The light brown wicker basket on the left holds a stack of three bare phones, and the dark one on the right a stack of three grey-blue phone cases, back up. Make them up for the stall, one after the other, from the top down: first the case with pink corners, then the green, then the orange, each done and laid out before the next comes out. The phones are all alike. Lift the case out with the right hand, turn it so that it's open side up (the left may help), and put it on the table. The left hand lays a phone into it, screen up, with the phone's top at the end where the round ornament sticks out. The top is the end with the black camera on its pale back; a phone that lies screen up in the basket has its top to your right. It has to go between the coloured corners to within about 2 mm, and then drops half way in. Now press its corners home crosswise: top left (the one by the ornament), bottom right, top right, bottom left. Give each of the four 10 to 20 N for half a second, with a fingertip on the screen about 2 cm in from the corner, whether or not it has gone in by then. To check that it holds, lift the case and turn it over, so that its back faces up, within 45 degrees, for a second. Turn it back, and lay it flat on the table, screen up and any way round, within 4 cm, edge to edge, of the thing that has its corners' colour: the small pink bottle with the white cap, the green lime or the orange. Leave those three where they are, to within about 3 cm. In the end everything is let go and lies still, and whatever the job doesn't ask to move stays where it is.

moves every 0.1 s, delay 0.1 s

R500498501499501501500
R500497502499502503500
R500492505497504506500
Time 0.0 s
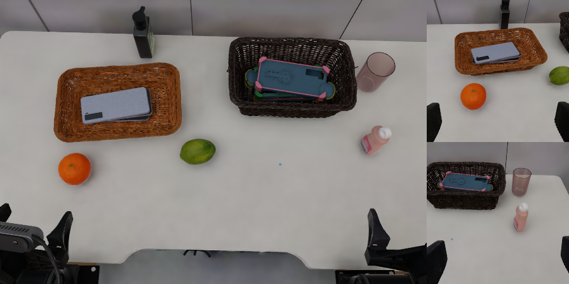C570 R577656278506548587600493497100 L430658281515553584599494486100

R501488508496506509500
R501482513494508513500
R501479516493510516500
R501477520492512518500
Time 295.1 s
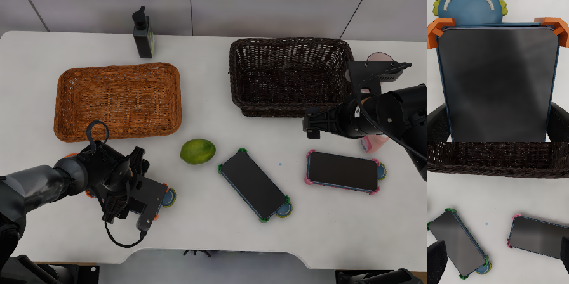C570 R557669323490595531599508508099 L457716301501600503464503407080

L491519491496500503490
L490517490496499503490
L490514489496500503490
L490514489496500503490
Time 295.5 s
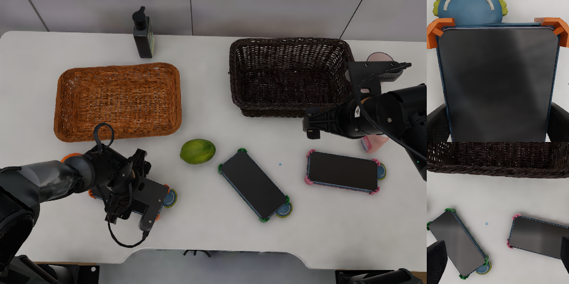C570 R557669323490595531599508508099 L457720301501600503464503407080

L490514488496500503490
L490514488496500503490
L490512488496500503490
L490509488496500503490
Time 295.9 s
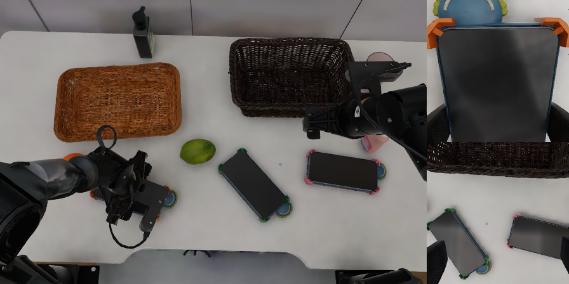C570 R557669323490595531599508508099 L457723301501600503464503407080

L490506488496500503490
L489505488495500503490
L489505488495500503490
L490505488495500503490
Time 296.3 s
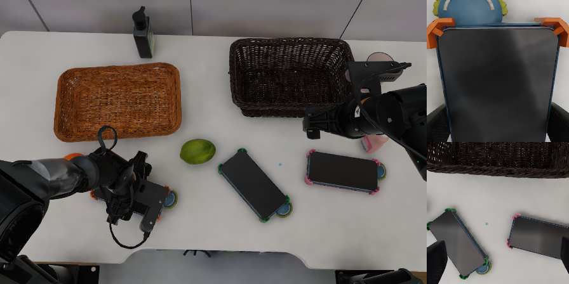C570 R557669323490595531599508508099 L457723301501600503464503407079

L492505489496499503490
L494503492497499502490
L496501495
L497500497
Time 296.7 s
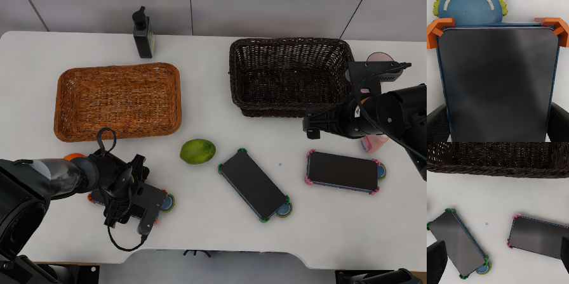C570 R557669323490595531599508508099 L455724300500600501464501407079

L498500497
hold
hold
hold
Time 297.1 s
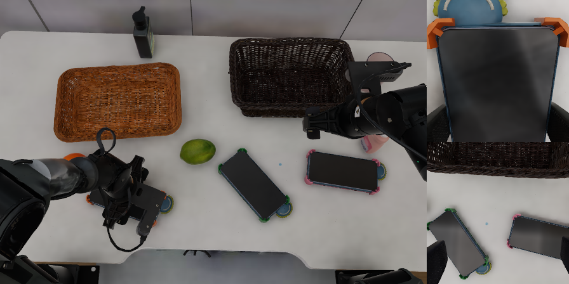C570 R557669323490595531599508508099 L454724299499600500464499407079

hold
hold
L500500501500501500521
L500500501500501500521
L500500501500501500517
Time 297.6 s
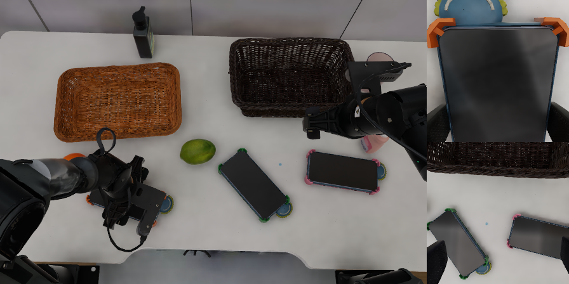C570 R557669323490595531599508508099 L454724299499600500465499406097

hold
hold
hold
hold
L501494501
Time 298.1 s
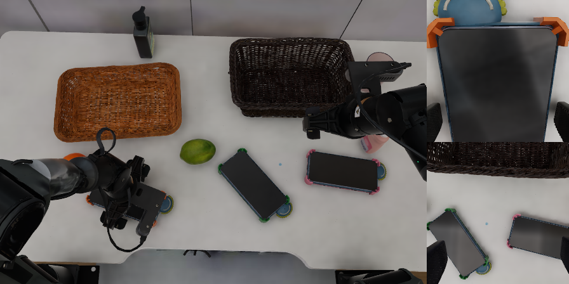C570 R557669323490595531599508508099 L454724299499600499464499407099

L501488501
L501473502
L501460502
L501446502
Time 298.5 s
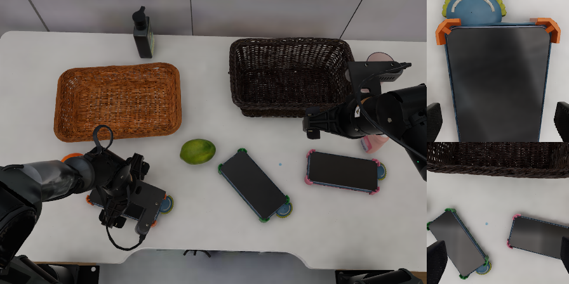C570 R557669323490595531599508508099 L455717299499600499464499407099

L501438500
L499440499
L498445497
L498460496
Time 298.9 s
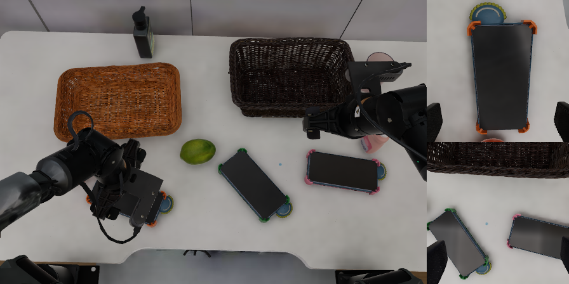C570 R557669323490595531599508508099 L455698300499600500463500407099

L498472496
L499485497
L500493499
L500497500
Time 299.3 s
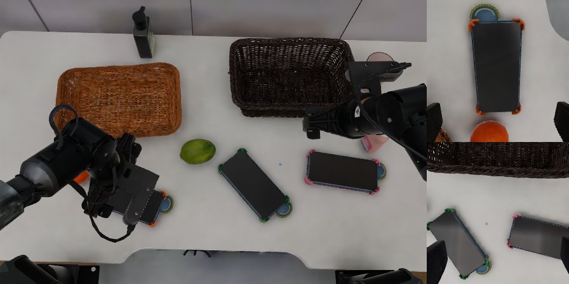C570 R557669323490595531599508508099 L454691299498600499463498407099

L501498501
L501498501
L501498501
L500498501
hold
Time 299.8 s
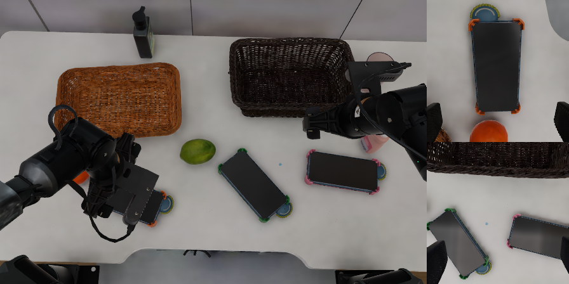C570 R557669323490595531599508508099 L454691299499600499464499407099

hold
hold
hold
hold
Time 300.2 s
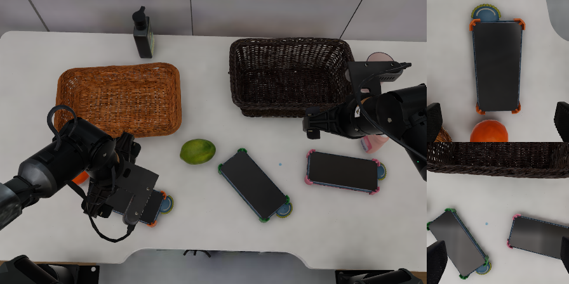C570 R557669323490595531599508508099 L455691299499600500464499407099

hold
hold
hold
hold
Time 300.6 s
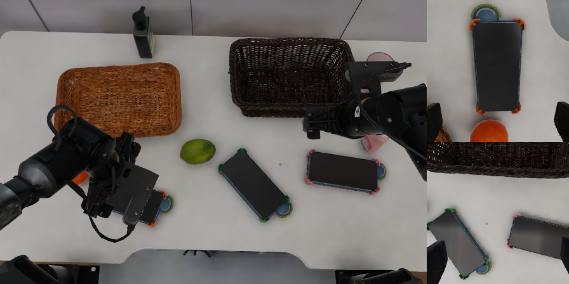C570 R557669323490595531599508508099 L455691299499600500464499407099

hold
hold
hold
hold
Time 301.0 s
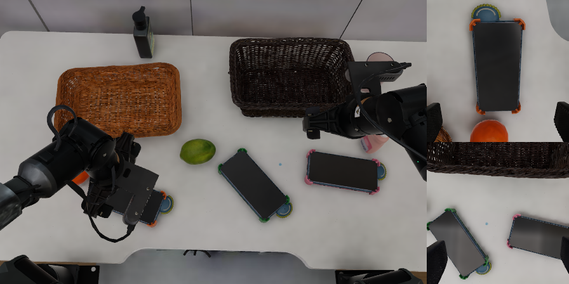C570 R557669323490595531599508508099 L455691299499600500464499407099

done
